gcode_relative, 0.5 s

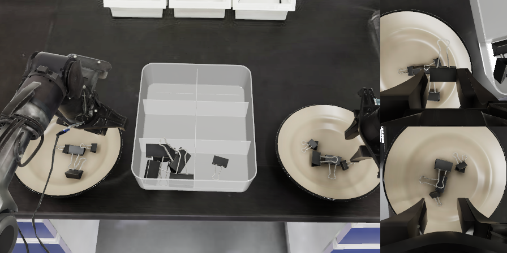R 441 -295 105, 16 15 -98, 98 7 17, 38. L 458 212 126, 21 -5 -98, -27 -96 -1, 30. Camera 3 18 853, 53 1 -84, 2 -100 1

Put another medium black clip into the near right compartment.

T1 G91 G1 X5.0 Y29.1 Z-31.7 A-5.9 B3.9 C-12.1 S35.4
T2 G91 G1 X-14.5 Y-116.9 Z14.4 A-9.6 B-0.7 C-1.0 S26.2
